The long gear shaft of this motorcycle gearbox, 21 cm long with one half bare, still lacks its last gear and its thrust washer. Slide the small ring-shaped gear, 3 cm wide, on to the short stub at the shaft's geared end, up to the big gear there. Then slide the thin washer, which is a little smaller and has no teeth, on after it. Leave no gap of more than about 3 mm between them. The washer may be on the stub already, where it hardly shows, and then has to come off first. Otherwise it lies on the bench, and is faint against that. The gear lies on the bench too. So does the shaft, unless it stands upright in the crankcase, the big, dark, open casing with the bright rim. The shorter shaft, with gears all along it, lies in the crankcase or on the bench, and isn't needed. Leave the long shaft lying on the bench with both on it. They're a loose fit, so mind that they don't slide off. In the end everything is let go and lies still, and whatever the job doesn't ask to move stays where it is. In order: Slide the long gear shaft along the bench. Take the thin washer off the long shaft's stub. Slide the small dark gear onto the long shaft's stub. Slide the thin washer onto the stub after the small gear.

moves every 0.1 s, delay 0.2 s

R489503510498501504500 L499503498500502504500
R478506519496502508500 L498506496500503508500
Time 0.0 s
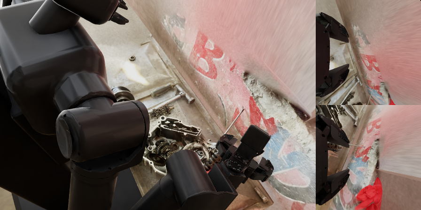C556 R572669327555559559574498433082e469655263 L470668488581558511512502401083e371646418

R474503527497501508500 L499507495501504510500
R474504526500500504495 L499507494501504510492
R484502517498501506495 L499504496501503506492
R482503516495502510500e558477465 L499504496501503506493
R479504519493504513500e573472460 L498507495500503508500
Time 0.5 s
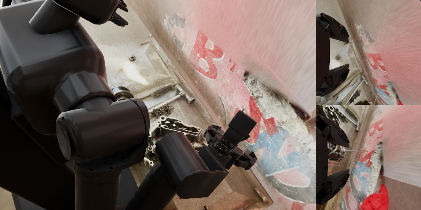C556 R561672336550566556572503431080e474657266 L469671486572569508507504400078e369641425

R472501519491507515500e581461451 L499507494500504510495
R462496521490508518500e584453450 L499507494501504510500
R454494520490509521500e586450453 L499506495501505509500
R446499516488511525495e586449462 L498507495501504510495
R442509509484514530495e583453476 L498507496501504511500
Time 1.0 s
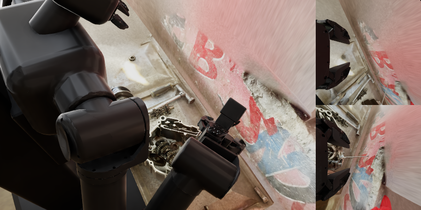C556 R557676348547568556574504433077e484654262 L468674484562578505501505400072e369636433

R441519503481514531495e576461490 L500506495501504509500
R444527501479513530495e566471505 L499506495500504509494
R449528503480509525500e551485518 L498507495500504510495
R461521512487504516500e537493523 L498506496501504510500
R470511522494502511500 L498507495501504510494
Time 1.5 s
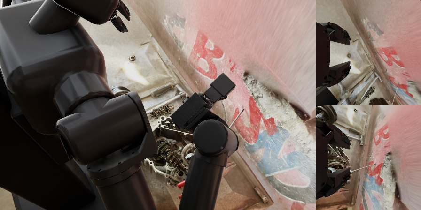C556 R538676359530585542562516423072e509642257 L467678482547588502493506400066e371628443

R472508523495502510500 L499507495501504510500
R473507522495501509500e538480523 L499506495500504509500
R474508521495501508494e534481526 L498506496500504509495
R474508522495502509494 L498507496501504510500
R473507522495502509495 L498506496501504510500
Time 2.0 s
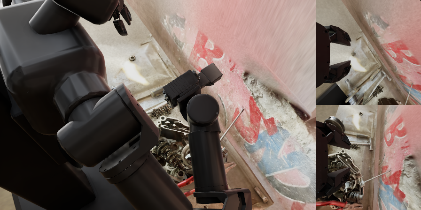C556 R522682370512595529553519417070e527636271 L466681479530596499485504401059e378619454

R474507522495502509495e518493534 L498506496501504510495
R474508522495502509500 L498506497501504510495
R477507521496501508500 L499505497501503509500e519485514
R485505512498501505500 L500502499501502505500
R489504510498501503500 L500500500501502504495
